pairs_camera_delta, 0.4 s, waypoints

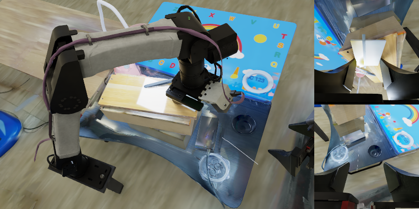R 325 89 589, -60 -38 70, 70 -68 24, 86. L 77 -31 666, 17 49 85, -58 75 -32, 59. Camera 761, -19 -49 -85

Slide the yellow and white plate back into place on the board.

R: position x=+0 y=+0 z=+0 rotation rx=-0.4 ry=+0.1 rz=+0.3 grip=+1 | L: position x=+4 y=-6 z=+0 rotation rx=-0.5 ry=-1.4 rz=-2.2 grip=-11
